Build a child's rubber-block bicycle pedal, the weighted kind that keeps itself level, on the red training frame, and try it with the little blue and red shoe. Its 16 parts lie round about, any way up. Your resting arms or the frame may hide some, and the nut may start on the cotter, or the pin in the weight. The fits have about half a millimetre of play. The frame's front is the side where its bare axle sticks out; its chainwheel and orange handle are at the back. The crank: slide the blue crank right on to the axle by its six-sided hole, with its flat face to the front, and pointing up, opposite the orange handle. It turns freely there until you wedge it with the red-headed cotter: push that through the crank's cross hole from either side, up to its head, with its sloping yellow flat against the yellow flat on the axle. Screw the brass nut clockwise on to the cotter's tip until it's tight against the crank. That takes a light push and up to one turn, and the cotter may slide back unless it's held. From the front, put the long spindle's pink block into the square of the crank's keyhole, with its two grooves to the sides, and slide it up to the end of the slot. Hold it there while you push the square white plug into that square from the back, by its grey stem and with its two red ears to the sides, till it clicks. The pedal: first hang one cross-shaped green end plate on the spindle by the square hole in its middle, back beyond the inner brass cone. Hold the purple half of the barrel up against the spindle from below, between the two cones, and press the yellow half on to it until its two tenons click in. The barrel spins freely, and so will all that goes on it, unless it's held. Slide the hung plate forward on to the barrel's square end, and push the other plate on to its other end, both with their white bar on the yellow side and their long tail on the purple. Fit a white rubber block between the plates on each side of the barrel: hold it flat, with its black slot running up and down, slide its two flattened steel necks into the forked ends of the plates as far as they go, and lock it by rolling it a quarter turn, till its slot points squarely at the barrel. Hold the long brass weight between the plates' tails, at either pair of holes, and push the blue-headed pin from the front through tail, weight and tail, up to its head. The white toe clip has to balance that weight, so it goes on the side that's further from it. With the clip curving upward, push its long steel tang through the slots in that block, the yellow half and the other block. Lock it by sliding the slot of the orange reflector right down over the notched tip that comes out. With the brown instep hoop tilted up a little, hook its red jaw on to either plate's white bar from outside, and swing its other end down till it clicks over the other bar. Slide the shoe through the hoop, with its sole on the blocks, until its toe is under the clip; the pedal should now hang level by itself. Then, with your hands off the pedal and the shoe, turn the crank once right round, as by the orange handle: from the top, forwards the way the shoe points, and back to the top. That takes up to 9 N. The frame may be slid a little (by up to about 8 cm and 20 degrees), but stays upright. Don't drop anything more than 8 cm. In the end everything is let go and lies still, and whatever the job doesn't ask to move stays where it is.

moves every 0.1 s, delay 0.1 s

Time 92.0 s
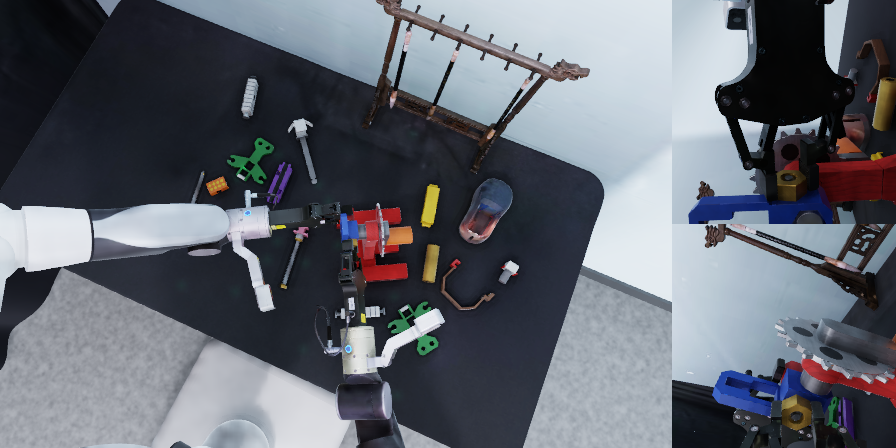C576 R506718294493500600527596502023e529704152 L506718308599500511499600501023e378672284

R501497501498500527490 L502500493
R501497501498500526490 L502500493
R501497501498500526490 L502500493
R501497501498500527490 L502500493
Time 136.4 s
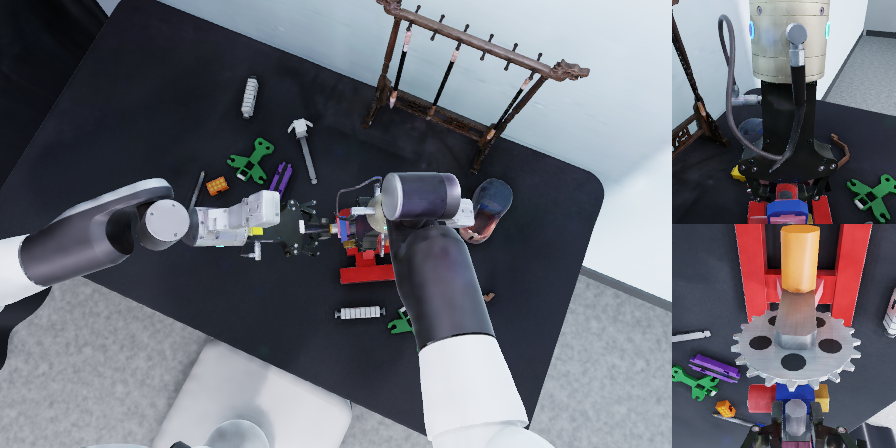C576 R508713299474596506506508400022e531625219 L495705298587549509507506400016e363686271

R508480495 L486488500502502504500
R512475491 L485485501503504508500
R521471483 L485480507506508512521
R526470477 L484481511507511516521
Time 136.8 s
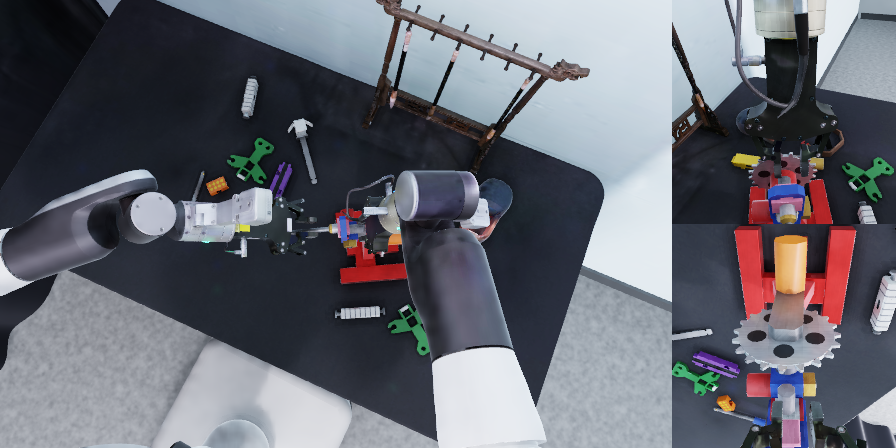C576 R512706296474596506506508400022e534621215 L489701297583556506502508400019e361680274

R528474477 L482488521509513520515
R525478479 L482494525510516523500
R513489488 L479507530510517524500
R504496496 L479514532510517523500
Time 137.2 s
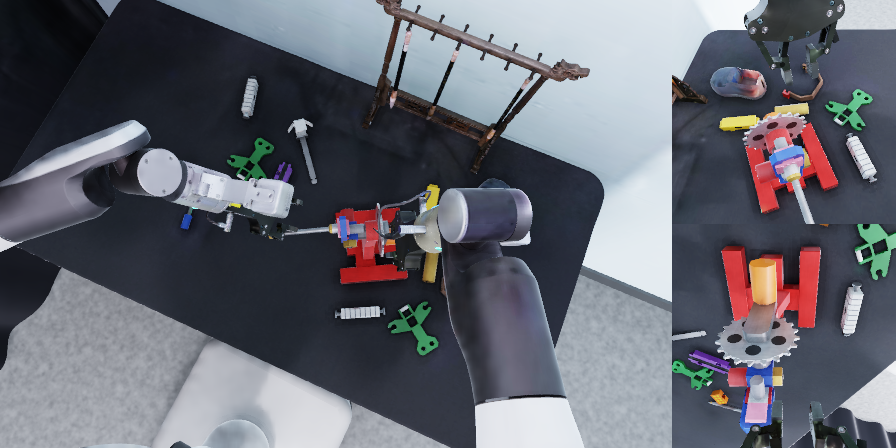C576 R522696288474596506505508400022e539616207 L481700303563578497476516404037e366663284

R498501498 L476526533509517523500
R499501498 L476531534508517521500
L475535536506516519500
L475536536505515518500e530480506
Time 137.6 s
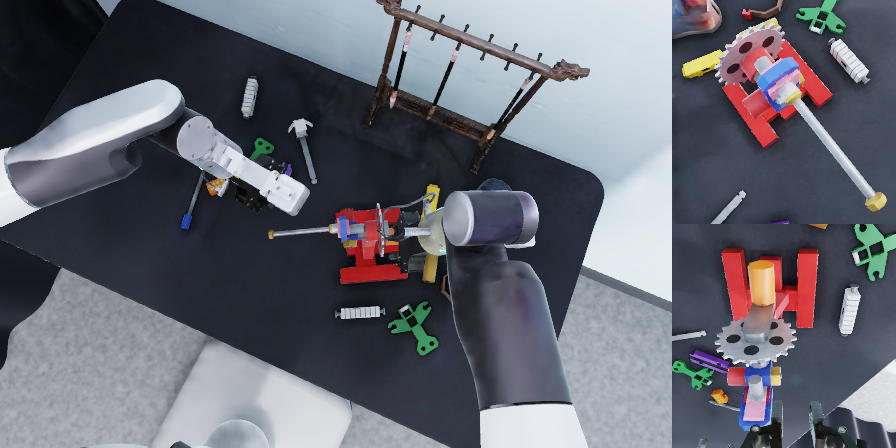C576 R523696288474596506505508400022e540615205 L471712317534594495447515416037e376650289

L476536537504514516500e531483505
L475534541505514515500
L477531538504512513500
L480530534503511511500
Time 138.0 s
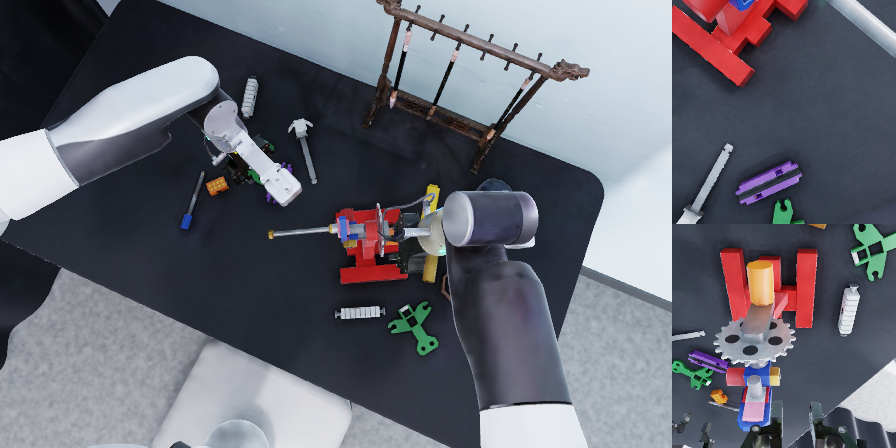C576 R522696288474596506506508400022e540615205 L461726332512599496428506431037e388646291

L483526529503509508500e531502498
L485522524502507507500e529502497
L491508517502504505500
L499502505
